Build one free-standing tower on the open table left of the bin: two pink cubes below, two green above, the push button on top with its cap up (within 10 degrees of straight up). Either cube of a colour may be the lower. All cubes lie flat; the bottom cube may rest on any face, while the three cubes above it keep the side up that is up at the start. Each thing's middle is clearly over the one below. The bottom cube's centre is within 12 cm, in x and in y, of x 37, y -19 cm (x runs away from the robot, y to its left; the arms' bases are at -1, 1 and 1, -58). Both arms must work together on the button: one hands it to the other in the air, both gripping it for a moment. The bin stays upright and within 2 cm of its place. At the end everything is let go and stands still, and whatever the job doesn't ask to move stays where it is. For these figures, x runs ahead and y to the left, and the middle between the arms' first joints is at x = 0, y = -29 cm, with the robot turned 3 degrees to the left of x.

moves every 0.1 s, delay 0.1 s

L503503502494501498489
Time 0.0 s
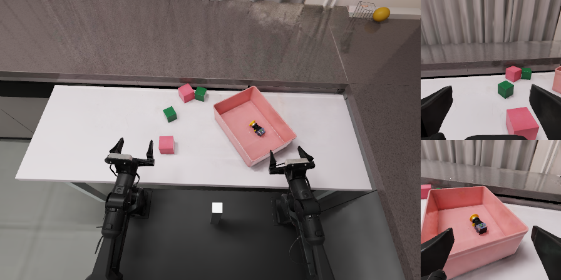C563 R576693341489520597599491513100 L440686343507509599600505493100

L506505504489503497489
L511509509478504495495
L517507512470506493500
L520507514465505493500
L521510515463504494500
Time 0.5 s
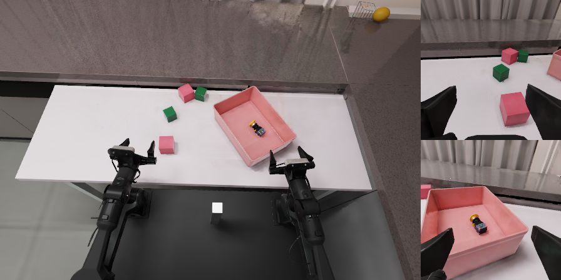C563 R576693341489520597599491513100 L444692346512540591599498488089

L522513514462501495500
L522515513461499496500
L521517512461496500500
L521519512460495503500
L522521511460493505500
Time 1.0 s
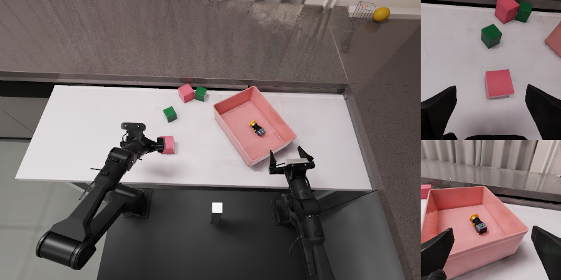C563 R576693341489520597599491513100 L453698351513581557599489493089

L521522509461492508500
L516519505468492509500
L511515501475493509500
L504506496485495506500
L500501493491497504500
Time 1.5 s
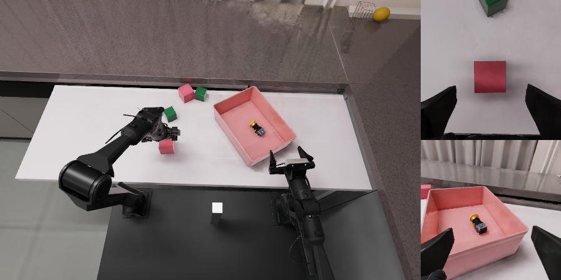C563 R576693341489520597599491513100 L460707357502598522600497504089

L497498490495499503500
L497497490495500503500
L496496490496500503500
L496496490496500503500
L496497490496500503500
L496497490496499503500
L496496490496499503500
L496497490496499503500
L496497490496500502500
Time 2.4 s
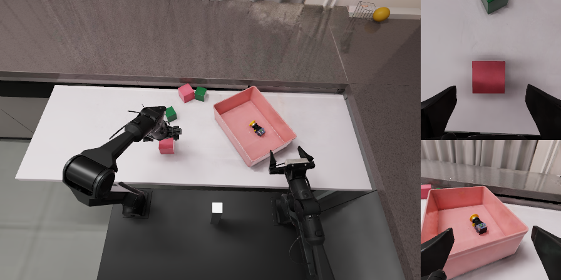C563 R576693341489520597599491513100 L461707357501598521600498505089

L496497490495500502500
L496497490495500503500
L496496490496500503500
L496496490496499502500
L496497490496499502500
L496497490496499502500
L496496490496499502500
L496496490496499502500
L496497490496499502500
L496497490496499502500
L496496490496499502500
L496496490496499502500
L496497490496499502500
L496497490496499502500
L496506490495499503500
L495516489494499503500
L495534490493499503500
